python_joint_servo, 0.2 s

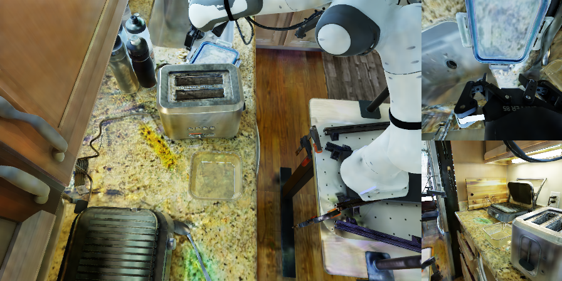R joints -35 41 -3 -84 11 139 -27, 627 -464 70, 24 -8 -97, 31 95 0, 88. Camera 494 360 850, 3 -45 -89, -100 -8 0
arm.servo_j([-0.617, 0.720, -0.047, -1.464, 0.196, 2.430, -0.471])
arm.gripper.move(0.088)

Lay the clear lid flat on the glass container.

arm.servo_j([-0.610, 0.789, -0.059, -1.370, 0.187, 2.392, -0.440])
arm.gripper.move(0.089)
